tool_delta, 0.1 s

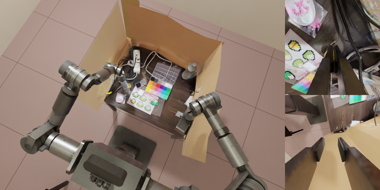R 224 977 97, 8 99 -7, 58 1 82, 25. L -135 1342 408, 0 100 0, -42 -1 91, 1. Camera 1407, 0 97 24, 100 0 0

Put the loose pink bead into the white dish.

R500500497500500500501 L500498500500500500499
